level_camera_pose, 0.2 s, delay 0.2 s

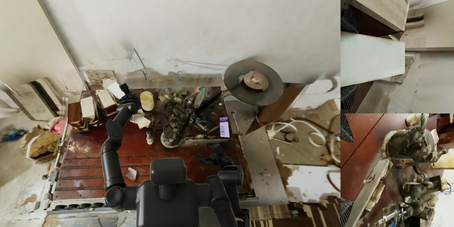R 221 1228 460, -49 61 62, 79 1 61, 95. L -383 1170 886, -58 54 61, 73 -1 69, 84. Camera 1339, 0 85 52, 100 0 0
R555807365451561562579501561095 L404793472442554561573499569084

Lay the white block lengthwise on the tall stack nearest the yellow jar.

L404793471442554561573500569063
